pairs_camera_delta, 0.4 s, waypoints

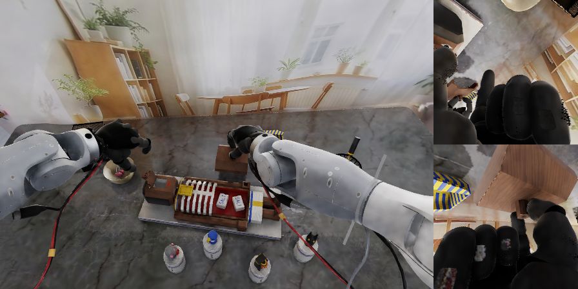R 44 17 801, -61 45 65, -16 74 -66, 12, tips -7 -139 213, 3 -150 192, -6 -114 116, 1 -118 100, 4 -112 83. L -222 40 709, 25 70 67, 33 -71 62, 44, tips -24 140 199, -14 189 192, -14 134 98, -5 130 90, 3 129 80. Camera 711, -2 -66 -75

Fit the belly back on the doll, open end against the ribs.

R: position x=-2 y=+9 z=-70 rotation rx=+0.8 ry=-0.6 rz=+0.2 grip=-12 thumb thumb_x=+0 thumb_y=-1 thumb_z=+0 middle middle_x=+0 middle_y=+0 middle_z=+0 little little_x=+0 little_y=+0 little_z=+0 | L: position x=+0 y=+0 z=+0 grip=-1 thumb thumb_x=+0 thumb_y=+0 thumb_z=+0 index index_x=+0 index_y=+0 index_z=+0 middle middle_x=+0 middle_y=+0 middle_z=+0
